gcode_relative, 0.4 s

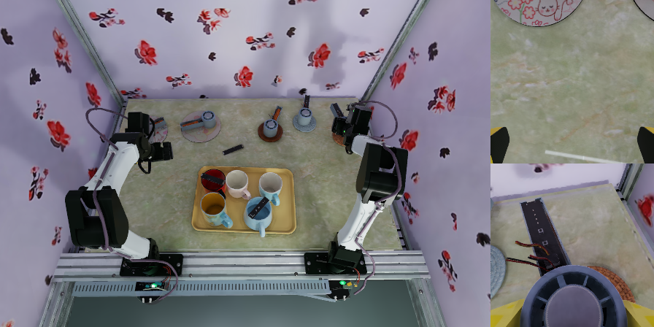R 522 -418 102, 80 -17 -58, -21 -98 -1, 58. L 353 323 139, 41 8 -91, 17 -99 -1, 93. Camera -168 2 960, 51 -1 -86, -1 -100 1

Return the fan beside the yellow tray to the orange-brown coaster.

T1 G91 G1 X-0.4 Y0.0 Z-21.8 A0.8 B3.1 C-0.1 S17.4
T2 G91 G1 X-0.5 Y1.0 Z-9.2 A-0.2 B-1.0 C-2.2 S92.8
